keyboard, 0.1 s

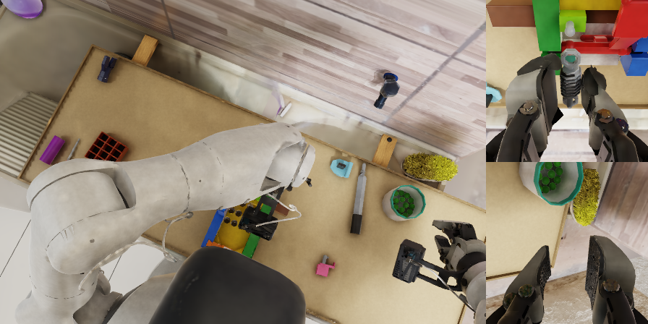R 382 852 48, -4 82 57, 9 -56 82, 30. L 54 932 155, -1 100 -1, -92 -1 39, 16. Camera 1060, 0 98 21, 100 0 0

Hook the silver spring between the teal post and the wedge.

L> x16
